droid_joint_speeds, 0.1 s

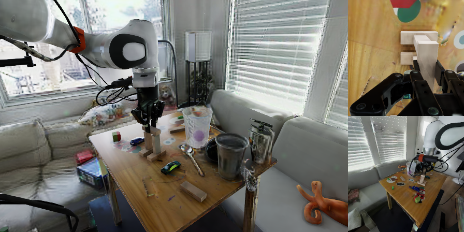R joints -18 -12 24 -124 4 113 91, 492 64 110, -1 1 -100, 100 6 -1, 25. Camera 127 -451 416, 63 67 -39, 72 -70 -4

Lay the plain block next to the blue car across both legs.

[0.00, 0.01, 0.00, 0.01, 0.00, 0.00, 0.00, 1.00]
